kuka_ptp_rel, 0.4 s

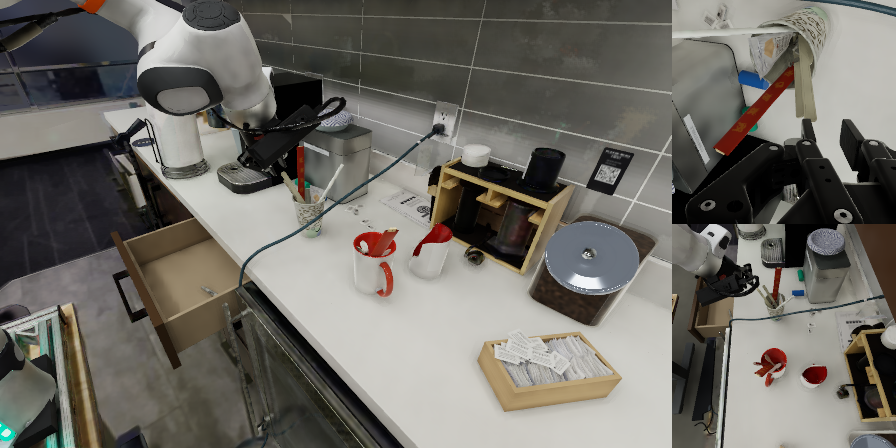R joints 18 -12 -19 -136 34 147 -120, 571 36 425, 41 35 -84, -91 3 -42, 25. Camera 245 -581 722, 52 65 -55, 78 -62 1

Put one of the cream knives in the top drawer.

PTP_REL {A1 0.09, A2 0.15, A3 -0.05, A4 0.17, A5 -0.04, A6 -0.03, A7 0.10}
GRIP(25.4)
